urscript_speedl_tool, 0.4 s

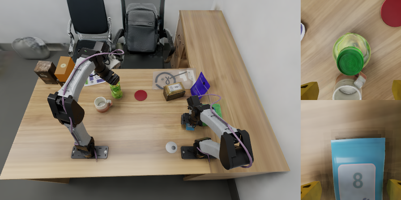R 266 918 372, 1 99 16, 100 0 -9, 65. L -211 725 556, 15 96 25, 82 2 -57, 74. Camera 945, 2 87 50, 100 -2 0

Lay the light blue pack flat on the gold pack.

speedl(in_tool([-0.006, 0.003, 0.008, 0.00, -0.03, 0.00]), a=5) # right
rq_move(82) # right
speedl(in_tool([-0.107, -0.018, 0.009, -0.13, -0.22, 1.03]), a=5) # left
rq_move(0) # left
